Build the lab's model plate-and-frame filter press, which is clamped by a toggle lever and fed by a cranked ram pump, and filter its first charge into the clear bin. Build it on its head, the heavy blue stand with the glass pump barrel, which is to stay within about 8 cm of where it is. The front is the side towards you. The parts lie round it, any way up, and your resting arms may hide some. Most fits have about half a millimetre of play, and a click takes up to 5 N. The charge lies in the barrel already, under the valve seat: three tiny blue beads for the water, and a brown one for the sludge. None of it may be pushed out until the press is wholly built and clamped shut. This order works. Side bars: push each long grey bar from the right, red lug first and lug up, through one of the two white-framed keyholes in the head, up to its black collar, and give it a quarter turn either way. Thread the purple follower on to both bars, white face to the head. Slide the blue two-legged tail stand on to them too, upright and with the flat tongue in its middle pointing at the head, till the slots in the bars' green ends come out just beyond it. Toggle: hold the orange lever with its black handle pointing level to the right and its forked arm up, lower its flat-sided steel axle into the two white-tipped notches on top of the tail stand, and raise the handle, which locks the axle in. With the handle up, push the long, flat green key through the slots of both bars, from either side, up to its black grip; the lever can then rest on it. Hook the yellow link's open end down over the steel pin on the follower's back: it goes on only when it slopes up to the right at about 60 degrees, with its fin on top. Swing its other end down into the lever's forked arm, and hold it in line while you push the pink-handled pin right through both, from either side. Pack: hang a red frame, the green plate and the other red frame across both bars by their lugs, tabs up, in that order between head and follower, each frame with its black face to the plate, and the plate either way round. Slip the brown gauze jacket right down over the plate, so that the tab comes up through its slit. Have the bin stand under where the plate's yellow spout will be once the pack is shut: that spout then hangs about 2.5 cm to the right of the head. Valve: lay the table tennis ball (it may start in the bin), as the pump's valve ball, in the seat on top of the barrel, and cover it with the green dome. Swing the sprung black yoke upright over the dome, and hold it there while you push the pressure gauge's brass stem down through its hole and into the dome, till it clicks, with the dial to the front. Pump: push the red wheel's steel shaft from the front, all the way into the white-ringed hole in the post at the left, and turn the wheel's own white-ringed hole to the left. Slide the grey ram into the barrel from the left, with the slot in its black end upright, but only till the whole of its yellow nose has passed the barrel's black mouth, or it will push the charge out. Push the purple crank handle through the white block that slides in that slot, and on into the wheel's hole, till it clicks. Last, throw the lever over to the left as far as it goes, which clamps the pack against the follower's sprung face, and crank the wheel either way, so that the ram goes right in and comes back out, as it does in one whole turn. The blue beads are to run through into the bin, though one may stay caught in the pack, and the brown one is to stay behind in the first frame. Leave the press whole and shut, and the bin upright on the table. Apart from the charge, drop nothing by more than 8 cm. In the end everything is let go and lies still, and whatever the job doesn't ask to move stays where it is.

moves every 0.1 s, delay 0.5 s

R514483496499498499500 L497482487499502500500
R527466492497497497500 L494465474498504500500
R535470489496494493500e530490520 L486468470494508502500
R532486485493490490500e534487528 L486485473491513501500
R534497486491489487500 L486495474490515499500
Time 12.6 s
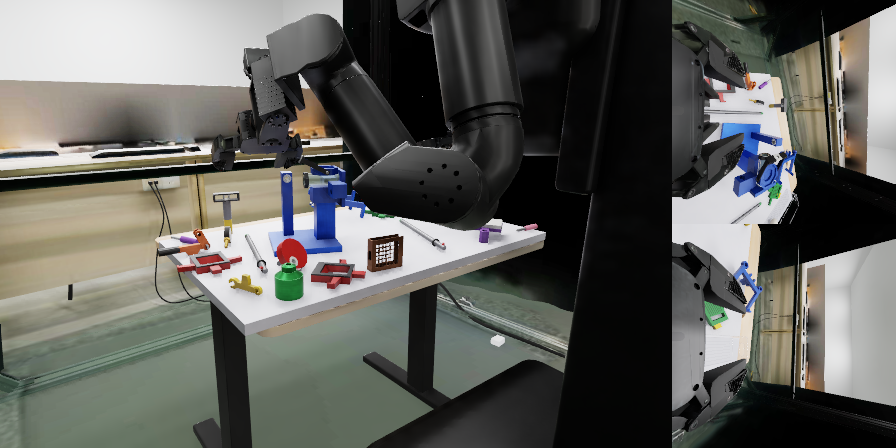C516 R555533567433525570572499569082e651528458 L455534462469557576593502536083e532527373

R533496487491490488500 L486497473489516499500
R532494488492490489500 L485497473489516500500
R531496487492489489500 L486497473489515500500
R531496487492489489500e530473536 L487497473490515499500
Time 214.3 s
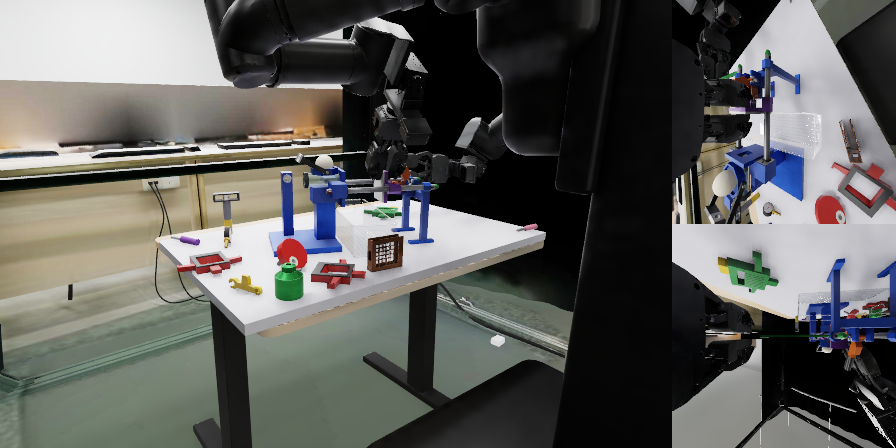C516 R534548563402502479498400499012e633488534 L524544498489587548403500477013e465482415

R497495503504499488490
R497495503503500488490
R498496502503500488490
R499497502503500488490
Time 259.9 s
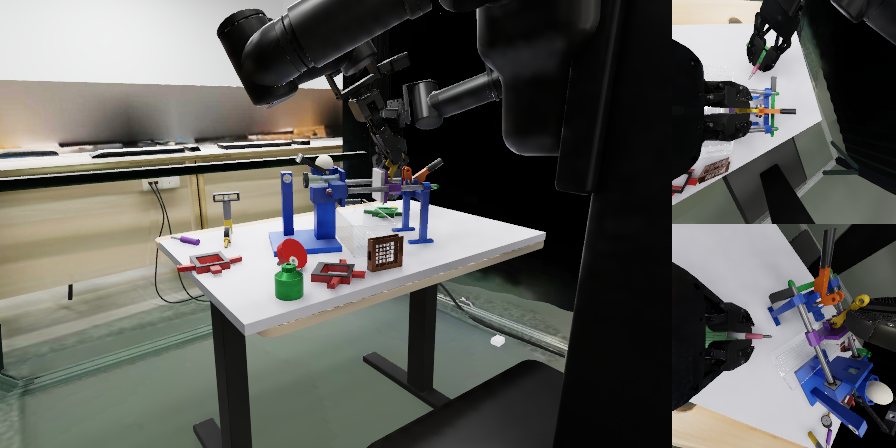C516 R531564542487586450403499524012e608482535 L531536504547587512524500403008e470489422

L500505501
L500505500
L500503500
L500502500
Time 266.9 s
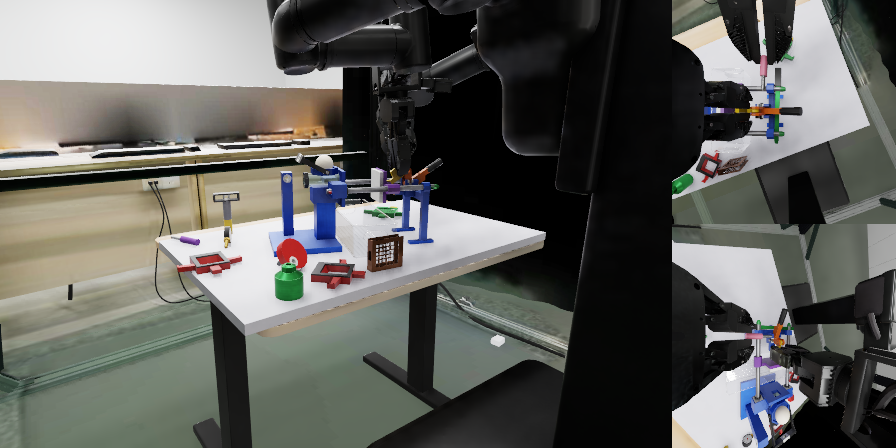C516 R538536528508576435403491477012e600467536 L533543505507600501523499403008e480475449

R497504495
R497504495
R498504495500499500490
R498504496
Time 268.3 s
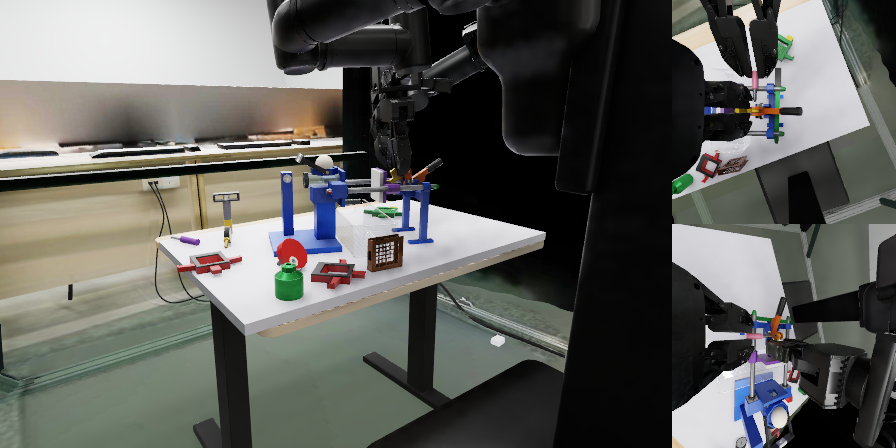C516 R534540523509576435403491476012e596467534 L533543505507600501523499403008e480475449

hold
R501501497
R501501495
R502501496
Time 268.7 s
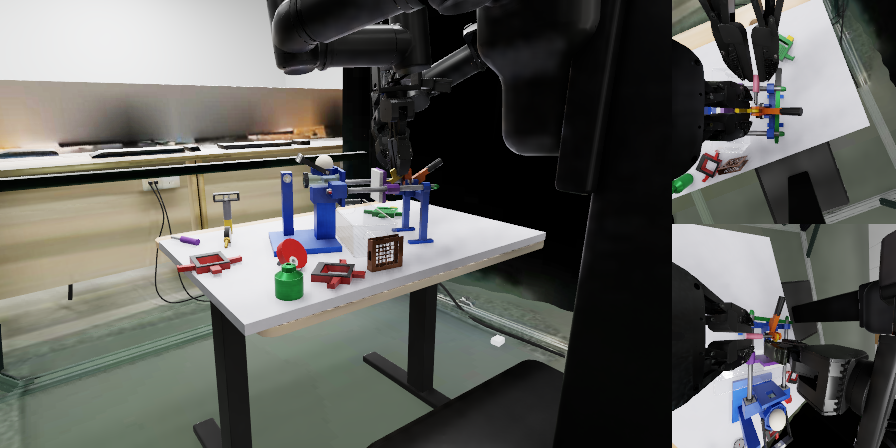C516 R535540521509575435403491476012e597467535 L533543504507600501524499403008e480475449

R502500498
R501500498
R500499497
R500500497
R501501498
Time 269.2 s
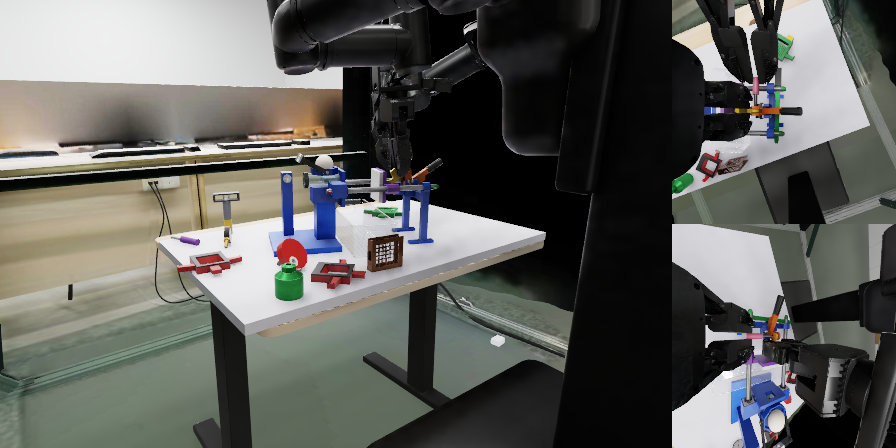C516 R535541520509575435403491476012e597466535 L533543504507600501524499403008e480475449

hold
hold
hold
hold
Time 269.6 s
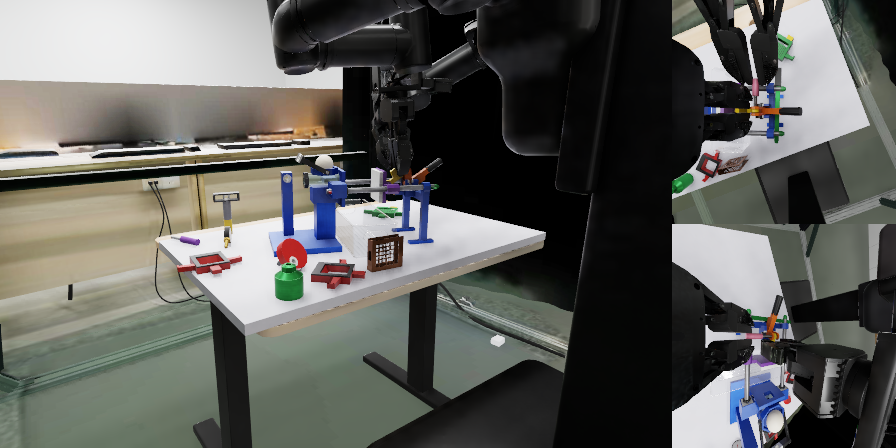C516 R535541519509576435403491476012e598465535 L533543504507600501524499403008e480475449

R501501498
R501500496
R502500496
R502500495
R502501495
R501501496
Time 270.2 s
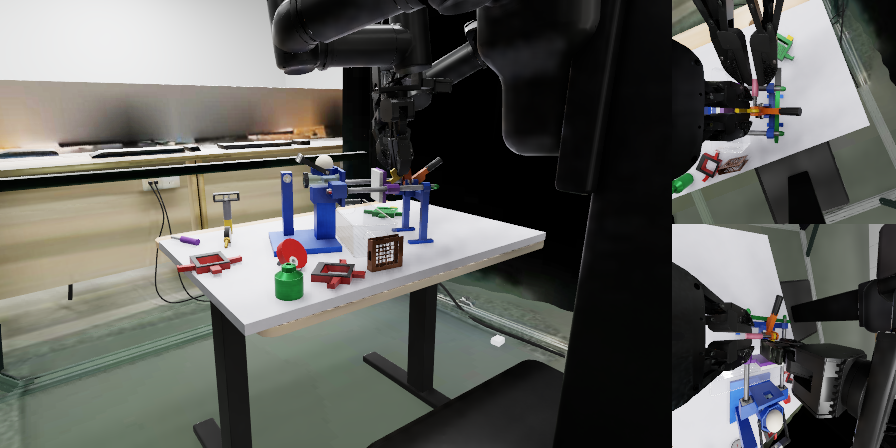C516 R535540519509576435403491476012e598465536 L533543504507600501524499403008e480475449

R501501497
R501501497
R501501497
R501501498
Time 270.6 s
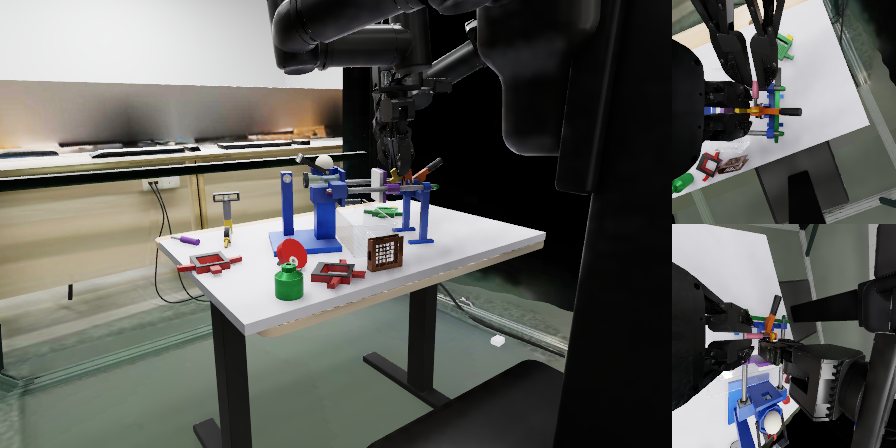C516 R535540518509576435403491476012e599464536 L533542504507600501524499403008e480475449

R501501498
R501501498
R501501498
R501501498
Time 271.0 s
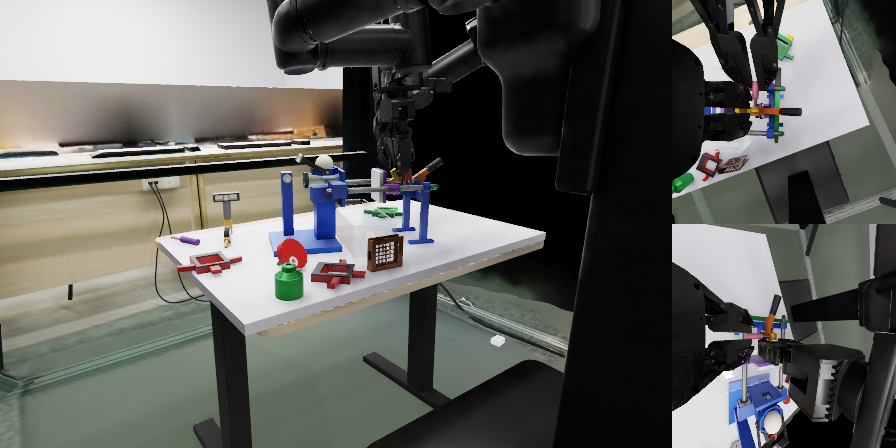C516 R535540518509576435403491476012e600463536 L533542504507600501524499403008e480475449

R501501498
R501501498
R500501498
R500501498
R501501498
R501501497
R501500496
R501500496 L500500500501500500514
R501500496 L500500501501500500508
R500500498 L499500501500500500505
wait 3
L499492500
L499484500
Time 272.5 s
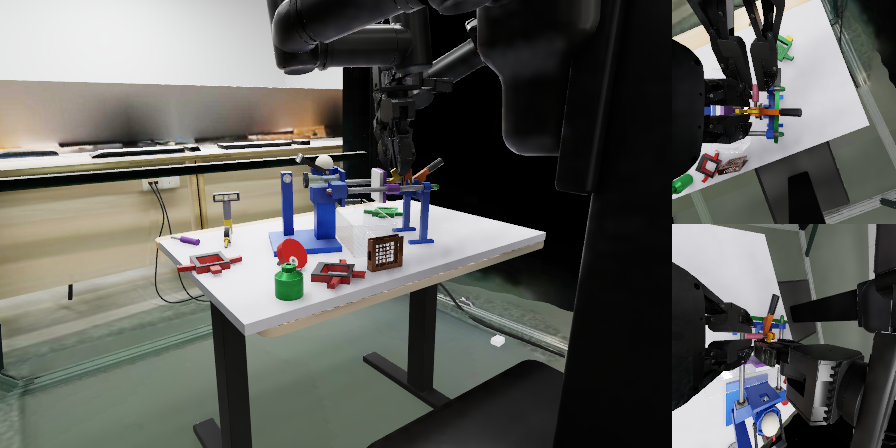C516 R536540517509575435403491476012e600463536 L533542504507600501523500403014e480475449

L499481500
L500488499
L500491498
L500491497
L500490498
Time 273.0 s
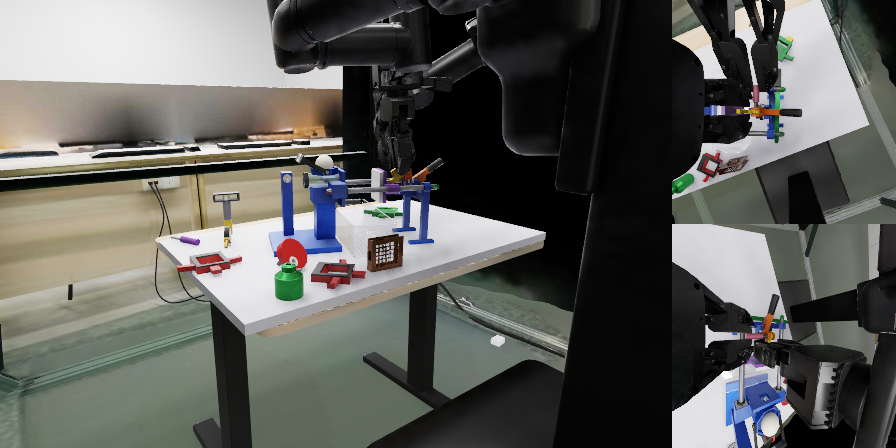C516 R536541517509575435403491476012e600463536 L533541505507600501523500403014e480474449

L500492498
L500493498
L500493498
L500493498
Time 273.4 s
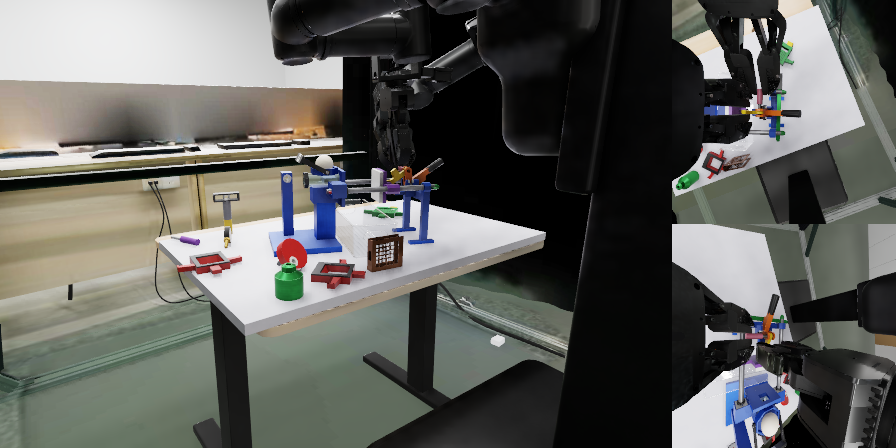C516 R536541517509575435403491476012e600463536 L533536505507600502523500403014e479471449

L500494498e498490500
L501496498e498491500
L500497499
L500499498
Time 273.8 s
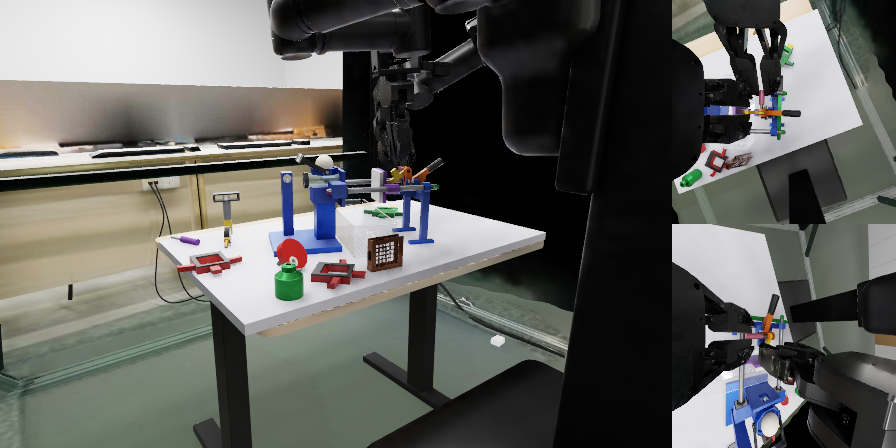C516 R536541517509575435403491476011e600463536 L532533505507600502523500403014e479469450

L501499498
hold
hold
hold
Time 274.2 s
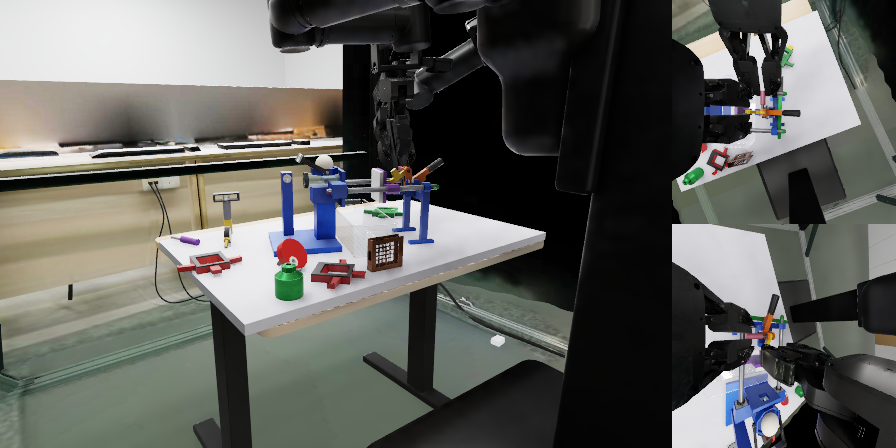C516 R536541517509575435403491476011e600463536 L532532505507600501524500403014e478466450

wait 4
R500500498
R500501497
R501500496
R502500496
R503500497
R502501497
R501501497
R501501496
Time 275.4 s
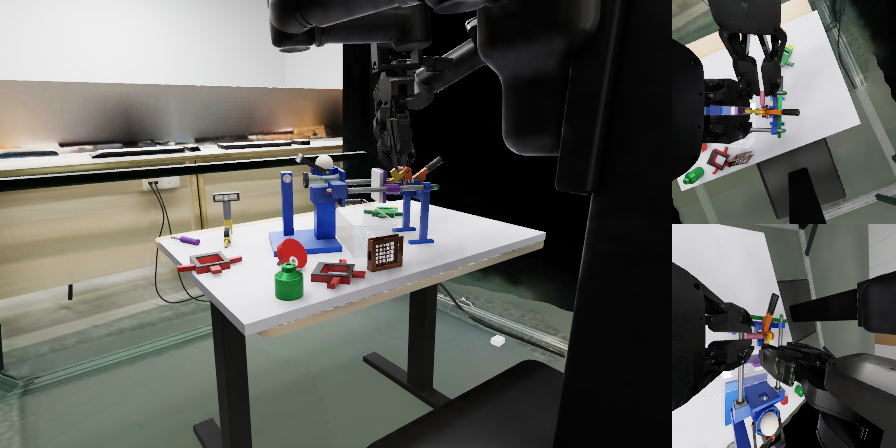C516 R535541516509575435403491476012e600463536 L532531504507600501524500403014e478466450

R501500497
R501500498
hold
hold
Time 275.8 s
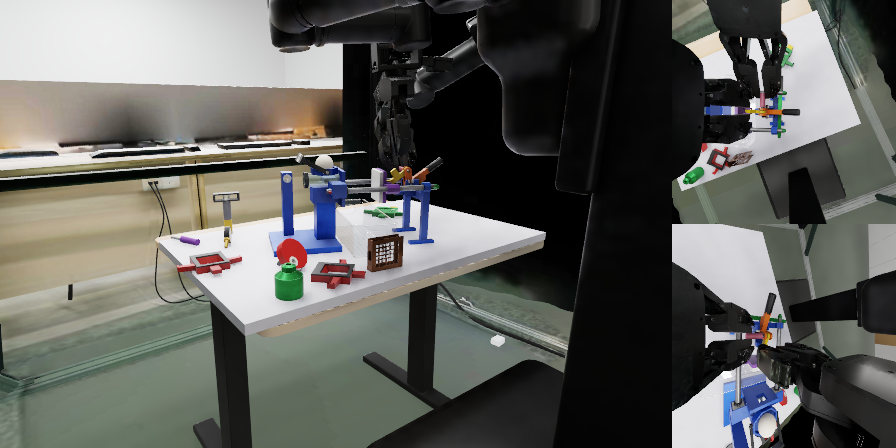C516 R536540515509575435403491476012e601462537 L532531504507600501524500403014e478466450

hold
R501501499500499500514
R501501500500499500511
R501500500500500500508
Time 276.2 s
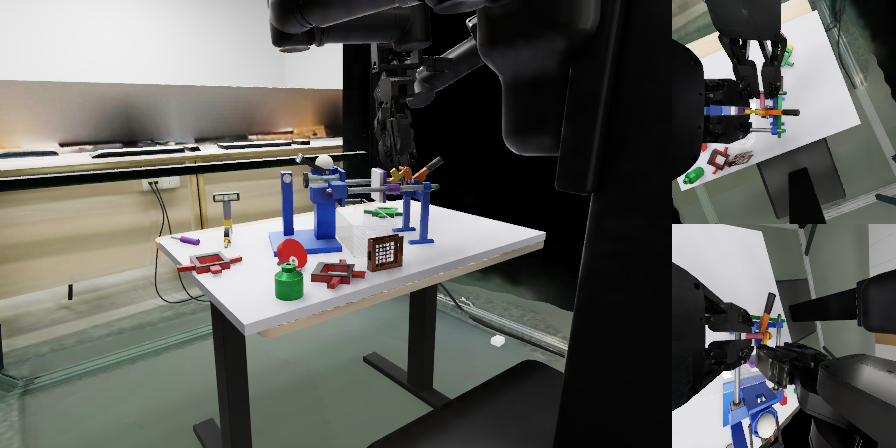C516 R536540514509576435403491476012e601461537 L532531504507600501524500403014e478466450

hold
hold
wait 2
R498491508
R497483515
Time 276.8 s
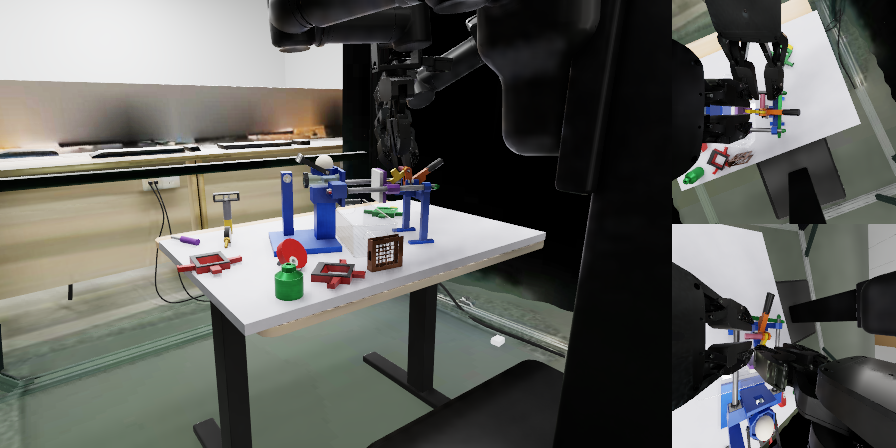C516 R537541514510575435404491475020e601461537 L532531504507600501524500403014e478466450

R495478520
R495478520
R496496524506504500540
R497515529512508499540
R500515521509506498540
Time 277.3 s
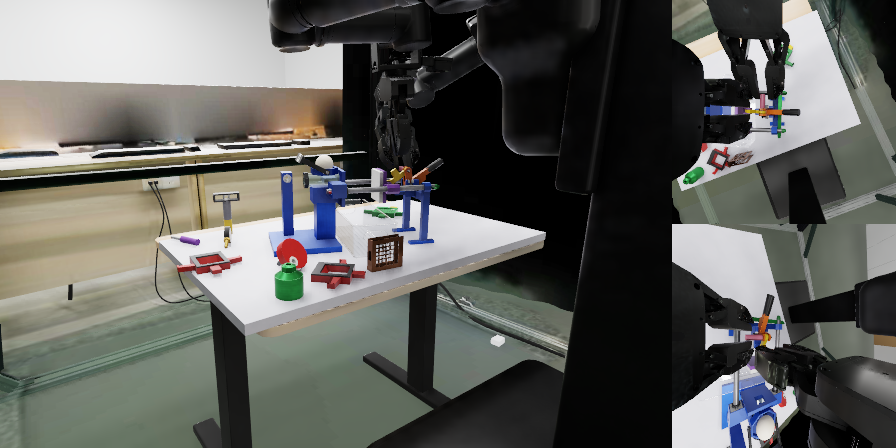C516 R537539515510575435403492476020e601461537 L532531504507600501524500403014e478466450

R501515520508506498533
R499520525511509498522
R500515520509507499513
R501514519509506499505
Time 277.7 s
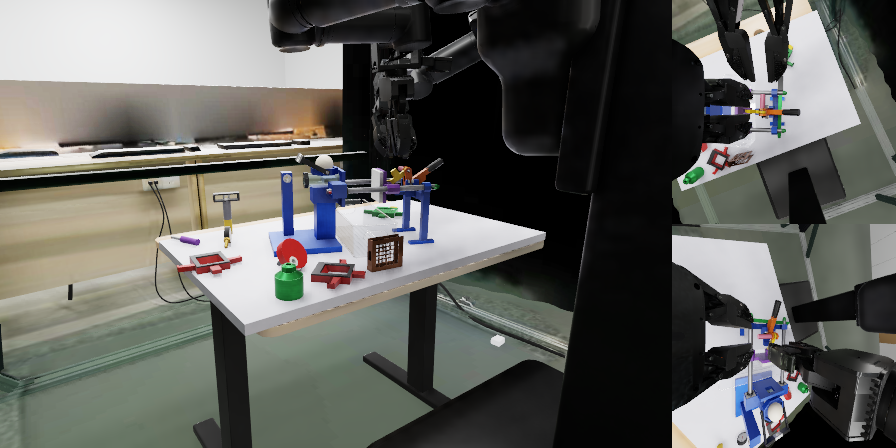C516 R535535524507579439403493479037e600459537 L532531504507600501524500403014e478466450

R500519524511508498500
R501515519508506498500
R501515519508506498500
R500520525511509498500
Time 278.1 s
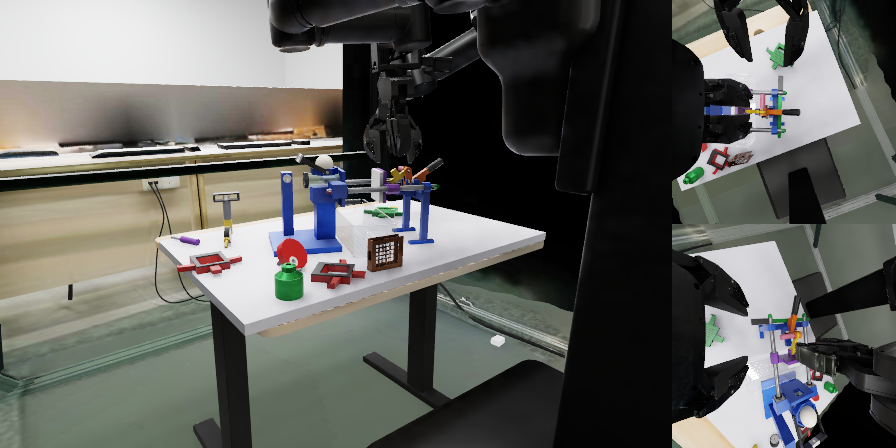C516 R535542533503587450401497489076e602457537 L532531504507600501524500403014e478466450

R501515518509507498500
R501515518509506498500
R499519524511508499500
R501516518508506499500
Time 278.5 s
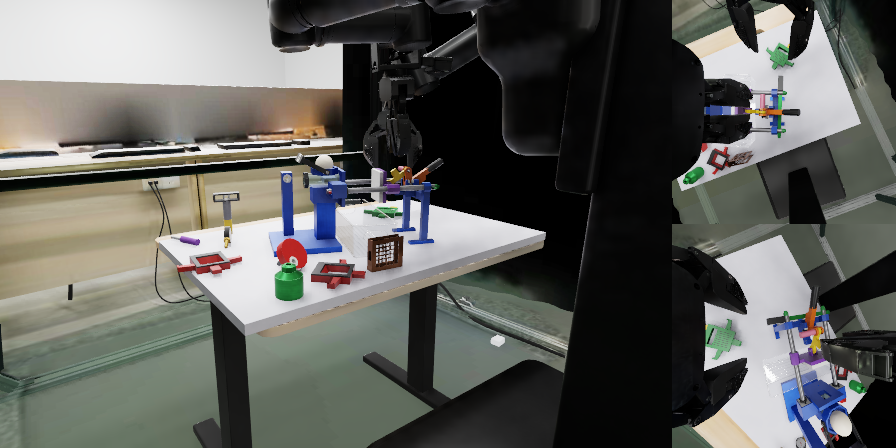C516 R535549542501592461400500498080e602455538 L532531504507600501524500403014e478466450

R502515516508505498500
R499516519509506498500
R500515518508506498500
R501509510504504499500
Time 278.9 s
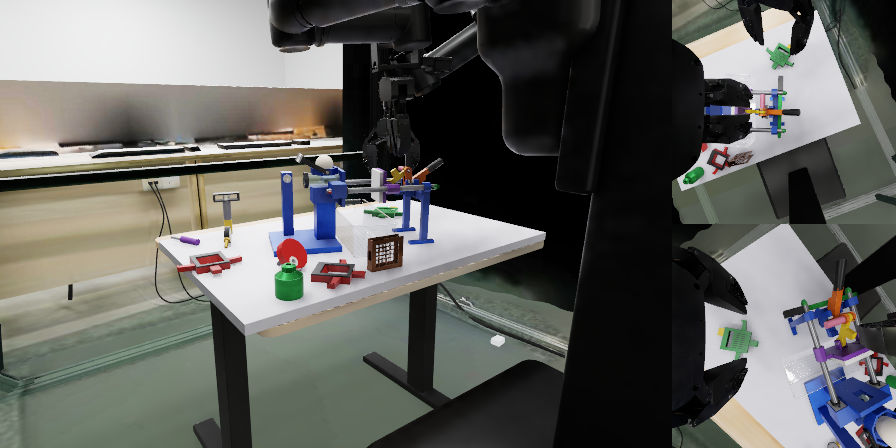C516 R534556551499597475400501510080e602453537 L532531504507600501524500403014e478466450

R502509508504503499500
R500509509505503499500
R500510508504503499500
R501508506503503499500e500508500
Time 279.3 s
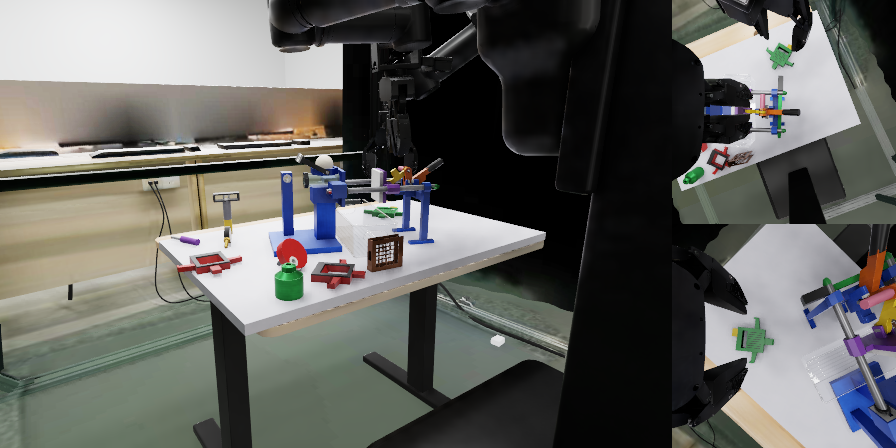C516 R534562559499599488402501518080e600453537 L532531504507600501524500403014e478466450

R502507506503502499500
R499506503501502500500
R498506503501502500500
R499506505502502500500
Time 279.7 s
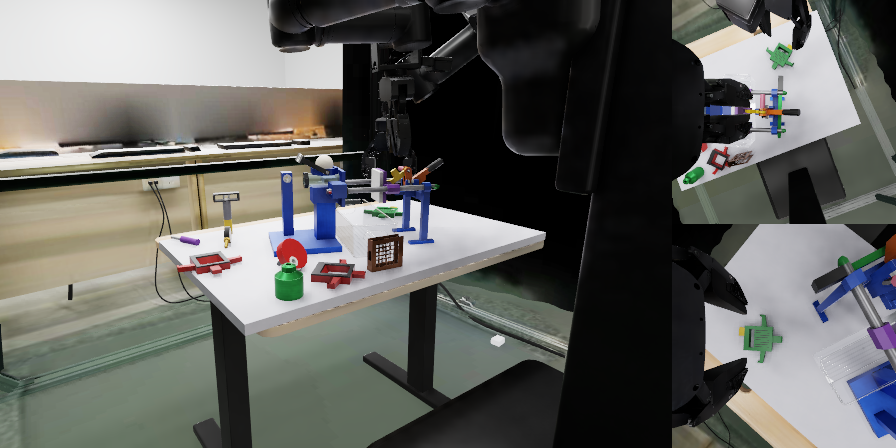C516 R534565563499600495403501523080e599454536 L532531504507600501524500403014e478466450

R499504504502502500500
R499503501
R500502499
R500502499
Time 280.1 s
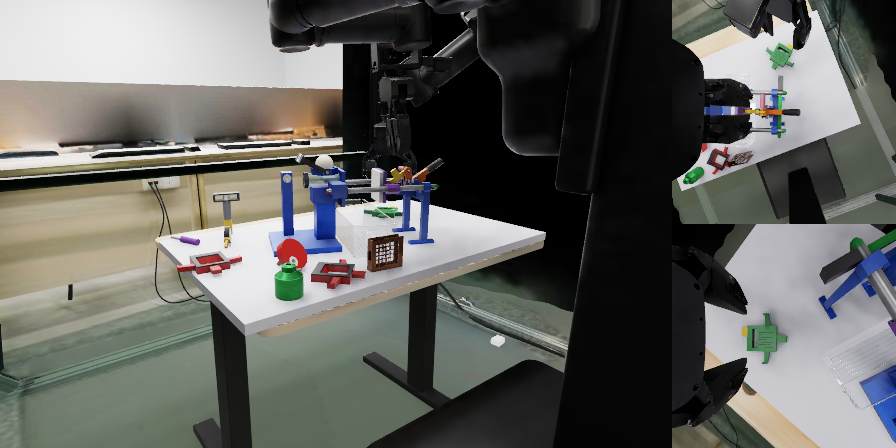C516 R535567566500600499404501526080e599456536 L532531504507600501524500403014e478466450

hold
hold
hold
hold
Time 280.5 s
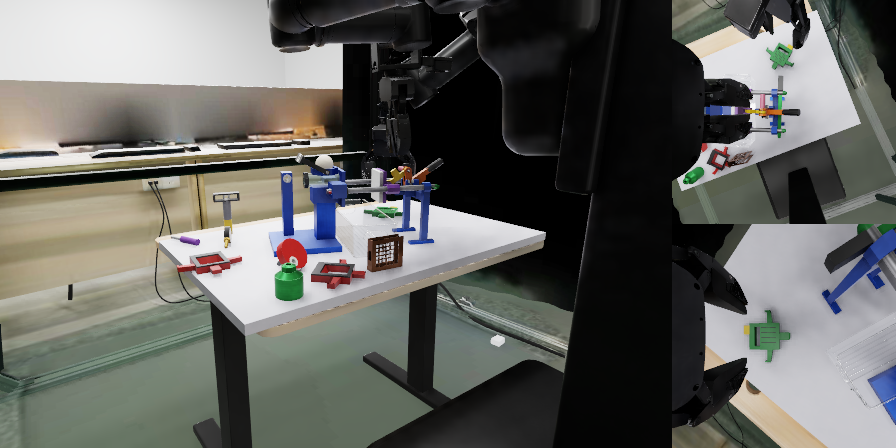C516 R534568568500600501404500528080e598457536 L532531504507600501524500403014e478466450

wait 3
R500511499
R500519499
R501522498
R501515500
R500512501
R500511501
R500510500
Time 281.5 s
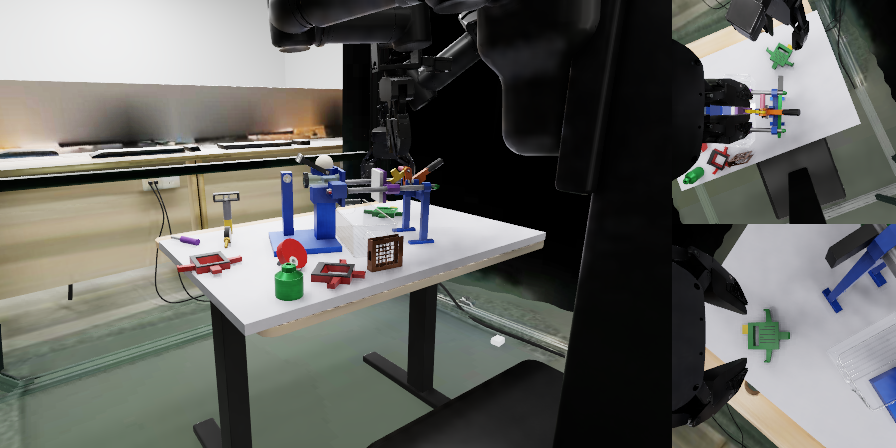C516 R534571567500600501404500529080e597458536 L532531504507600501524500403014e478466450

R500508501
R500508501e503511500
R500508501e504511500
R499506498
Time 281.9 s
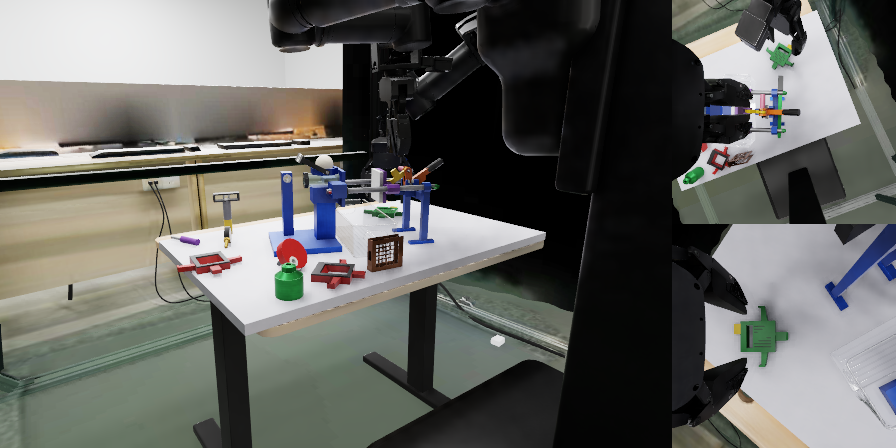C516 R534577567500600500404500529080e596463535 L532531504507600501524500403014e478466450

R499504500
R499502500501499500460
R500501500501499500460
R499500500500500500460
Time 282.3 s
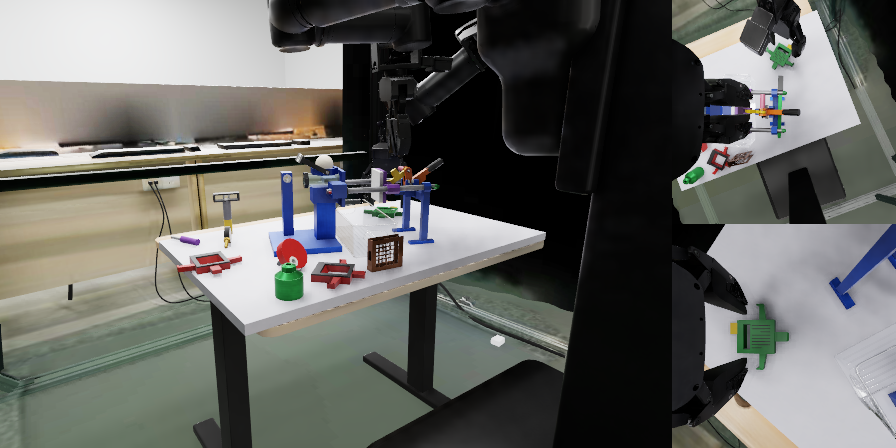C516 R534581567501600501404500528080e595466534 L532531504507600501524500403014e478466450

R500500500500500500460
R501500500500500500460
R501500500500500500460
hold
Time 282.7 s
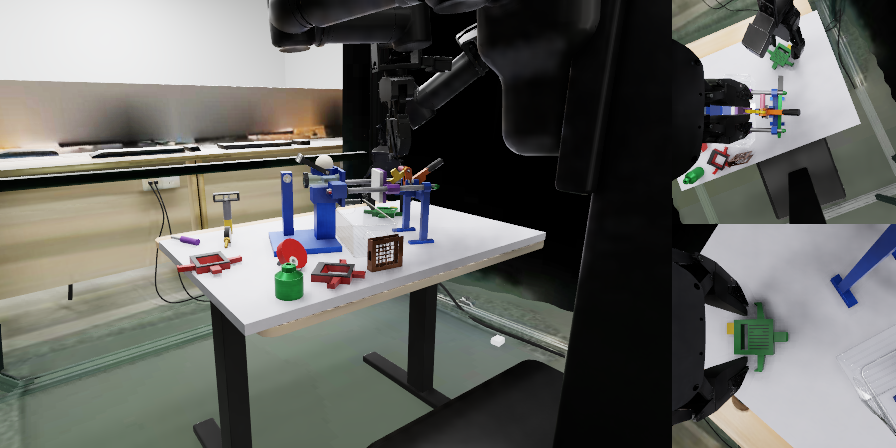C516 R534582567500600501404500528070e596469534 L532531504507600501524500403014e478466450

hold
hold
hold
R499489498498501501490 L491493510502497496520
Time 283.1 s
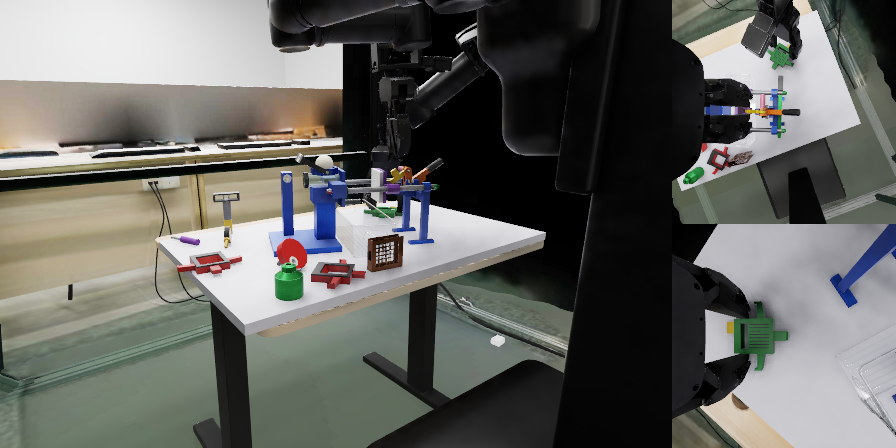C516 R534582567500600501404500528064e596468534 L532531504507600501524500403014e478466449

R497478496497502502490 L482485519504493493520
R494473498497502503490 L479484521504491492516
R490475495494504505490 L481485520504492492506
R489478491491506507490 L479484522504492491500
R490480492491506507490 L480484521504492492500
R489479492491506507490 L480484521504491491500
R488479490491506508490 L479484522505491491500
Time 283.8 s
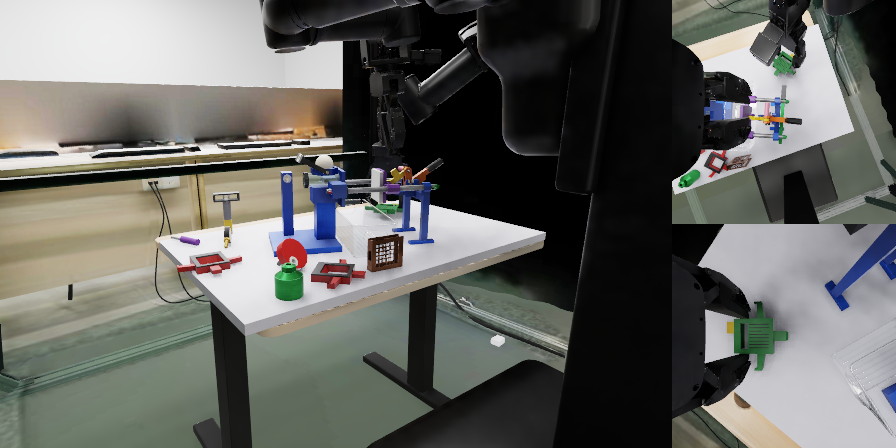C516 R534577566499600498405499530064e599465536 L527526510514599506530502405032e475467446

R489480492492505507490 L479485521505491492500
R489480491491505507490 L480485521504492492500
R487478490490506508490 L479483522504492491500
R490480492491506507490 L479484521504492492500
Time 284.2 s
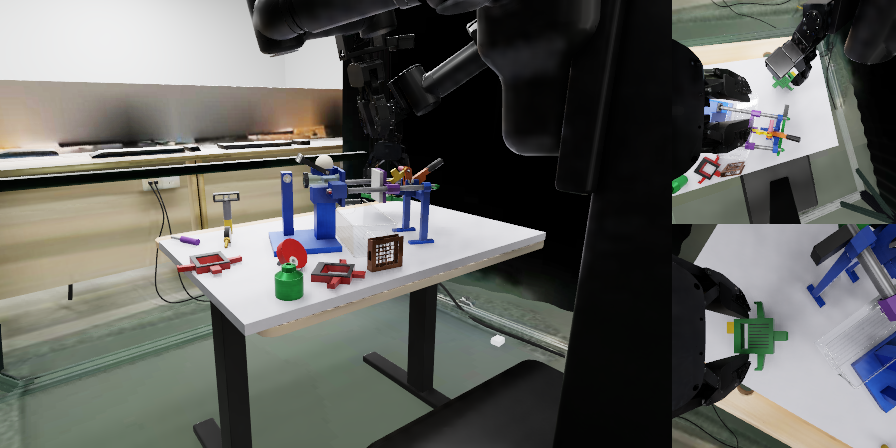C516 R531570563490599487407496538064e602463537 L520521517523597513539503408033e473469442

R490482490491506507490 L479484521504492492500
R489481489490506507490 L479484523504491491500
R490482491491506507490 L480485521504491492500
R489478489489507508490 L490492511503496495500
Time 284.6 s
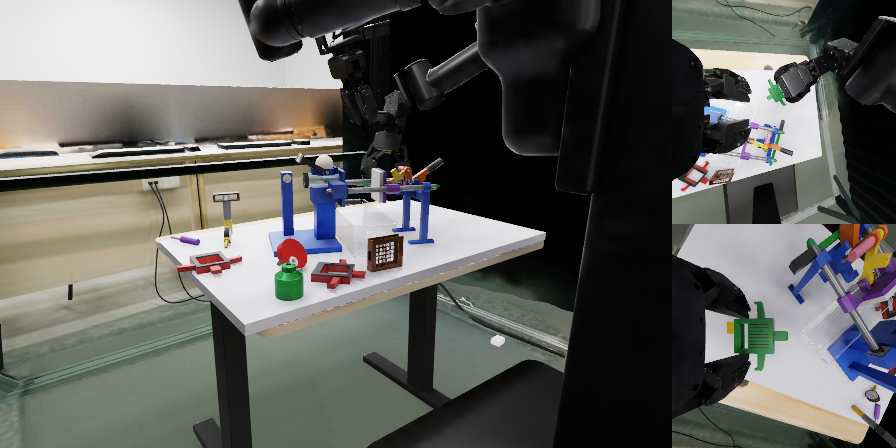C516 R527563559479595475412493546064e607462539 L512514525532592522550503413033e471471439

R487474487487508509490 L497499504
R485472486487509510490 L500502501
R486473486486509510490
R487475486487508510490
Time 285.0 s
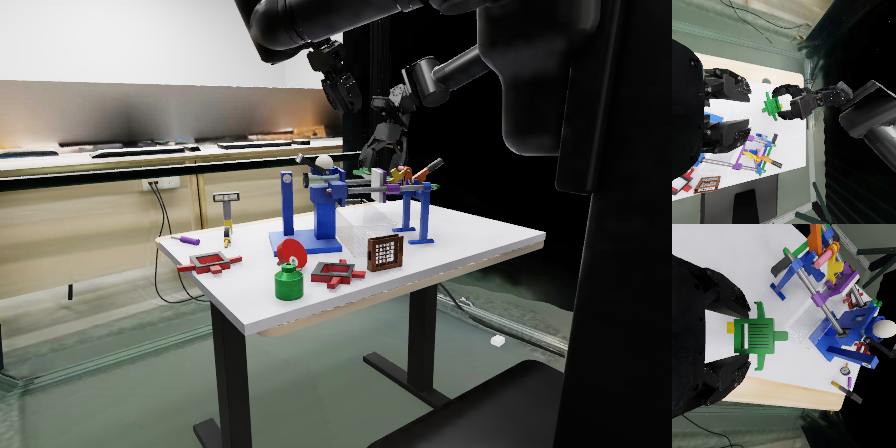C516 R524556555468588465417491555064e612462540 L503507534538587531560502420033e471472439

R489479489490507508490
R491482490492505507490
R494489494495503504490
R495491496496502503490
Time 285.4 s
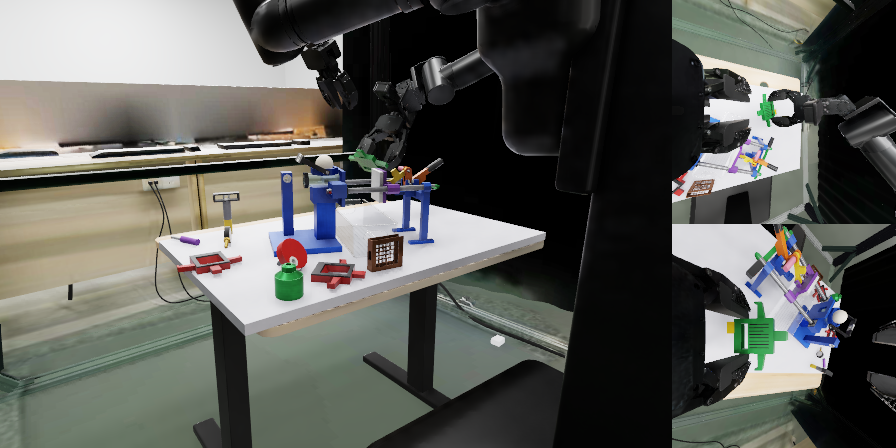C516 R519546550453576455425493566064e617462541 L502506535540585533561502421033e472472439

R494490496496503504490
R494490496496503504490
R496492496496502503490
R496492497497502503490
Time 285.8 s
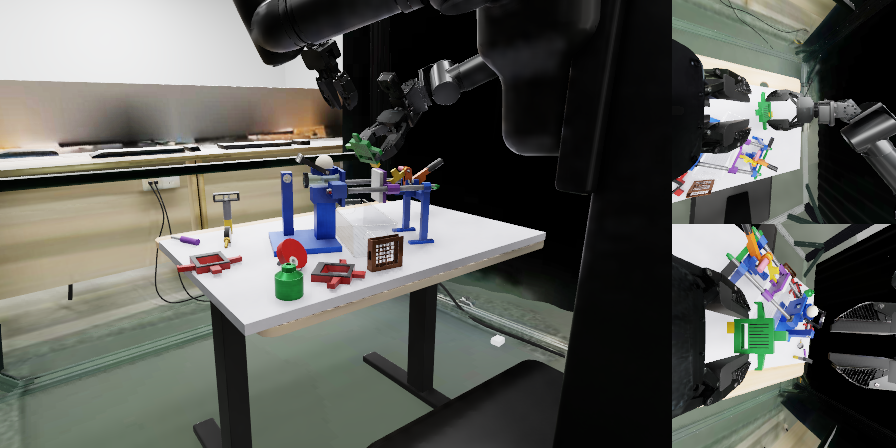C516 R516538546442564450432495573064e623464541 L502506535540585533562502421033e472472439

R496493498497502502490
R496493497497501502490
R496493497497501502490
R497495497498501502490
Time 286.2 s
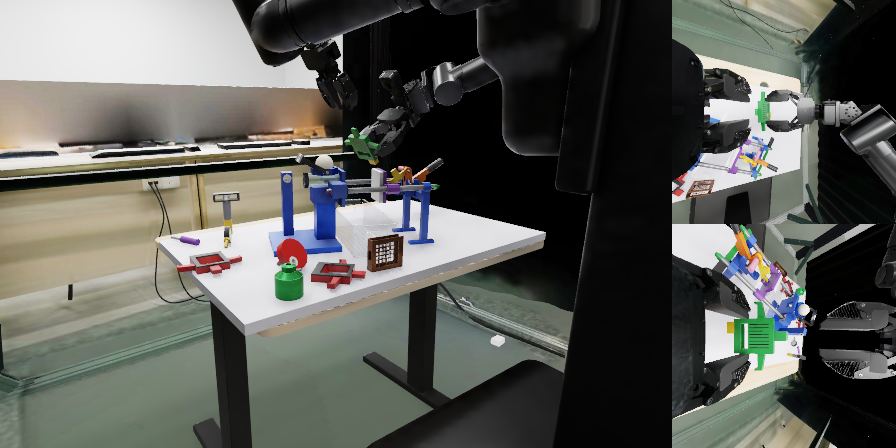C516 R514535544437559449435497576064e624464541 L502506536540585533562502421033e472472439

R498497499
R499498500
R499497500
R499497500
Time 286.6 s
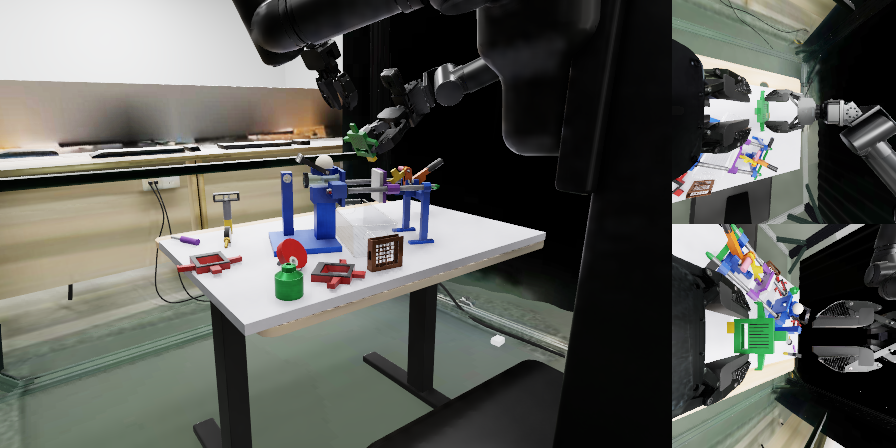C516 R513533544435555448437499578064e625465541 L502506536540585533562502421033e472472439

R498497500
R498498500
R498498501
R498497501
R498497500
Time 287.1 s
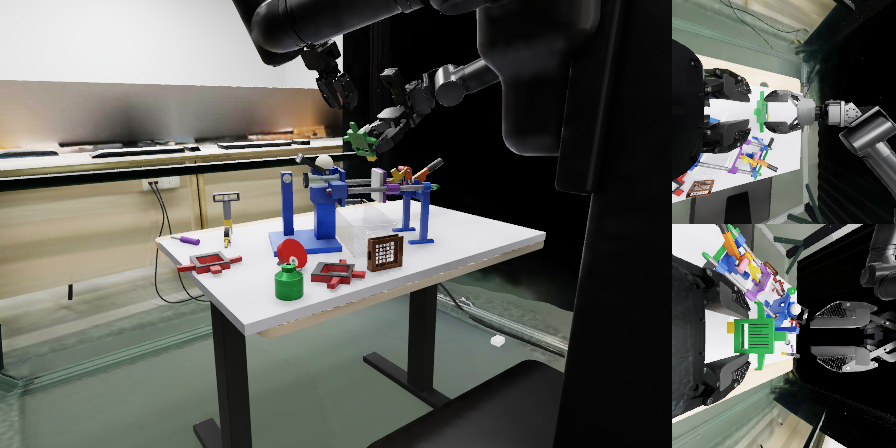C516 R513533543434554448438499578064e626465541 L502506536540585533562502421033e472473439

R499497500
R499498501
R498498501
R498498501
R498498501 L505510503
R499497501 L509518505
R499497500 L512521504
R499498500 L509517503
L507514503
R499498501 L505512503
R499498501 L504510502
R499498500 L504508502
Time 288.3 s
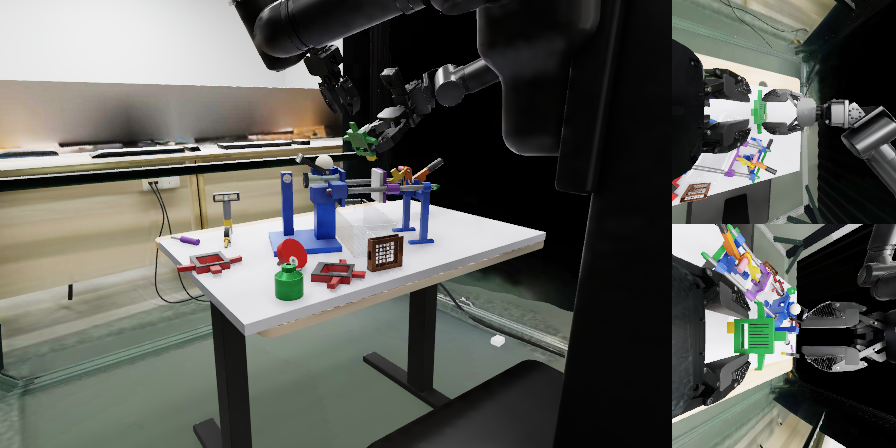C516 R513533543434554448438499578064e626465541 L504510537541585534562502421033e473475440

R499498501 L503507502
R499498501 L503507501
L502507501
L503507501
